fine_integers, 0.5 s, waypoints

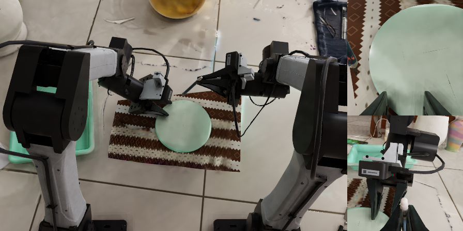R 345 -79 129, 14 98 -11, 99 -12 12, 7. L 326 12 19, -16 -76 -63, -97 24 -4, 34. Camera 3 1 718, 39 -1 -92, -1 -100 1
34505,-7919,12908,-13421,-13181,-13318,692,32611,1231,1923,14354,-18729,7333,3413

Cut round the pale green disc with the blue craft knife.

34019,-7674,12850,-13421,-13220,-13182,0,31513,2340,-621,14817,-19014,6238,3478
